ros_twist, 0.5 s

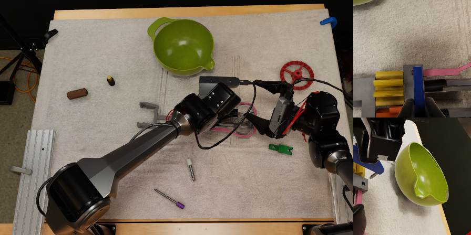R 332 -124 162, 56 79 -25, 61 -19 77, 88. L 335 -13 108, 49 -7 -87, -8 -100 3, 8. Camera -33 17 968, 37 6 -93, 0 -100 -7

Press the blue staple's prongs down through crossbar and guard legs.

right_twist: {linear: {x: 0.000, y: -0.003, z: 0.001}, angular: {x: 0.01, y: 0.03, z: -0.02}}
right_gripper: {position: 0.088}
left_twist: {linear: {x: 0.000, y: 0.000, z: -0.014}, angular: {x: 0.01, y: -0.01, z: -0.01}}
left_gripper: {position: 0.000}
